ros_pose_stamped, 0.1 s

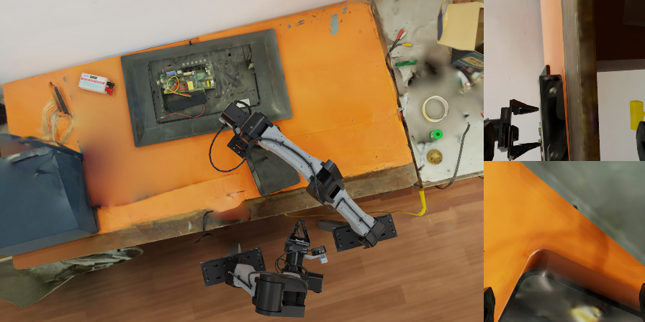R 410 77 57, 7 5 -100, 60 -80 0, 98. L 77 -17 26, 89 -41 -19, -18 6 -98, 97. Camera 185 155 1408, 11 -3 -99, -25 -97 0
right_pose: {position: {x: 0.4096, y: 0.0767, z: 0.0566}, orientation: {x: -0.948, y: -0.315, z: -0.044, w: 0.014}}
right_gripper: {position: 0.0982}
left_pose: {position: {x: 0.0772, y: -0.0170, z: 0.0263}, orientation: {x: -0.424, y: 0.644, z: -0.541, w: 0.336}}
left_gripper: {position: 0.0972}

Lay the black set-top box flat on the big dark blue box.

right_pose: {position: {x: 0.3778, y: 0.0652, z: 0.0287}, orientation: {x: -0.949, y: -0.316, z: 0.001, w: -0.003}}
right_gripper: {position: 0.0981}
left_pose: {position: {x: 0.0773, y: -0.0170, z: 0.0266}, orientation: {x: -0.424, y: 0.644, z: -0.541, w: 0.336}}
left_gripper: {position: 0.0982}
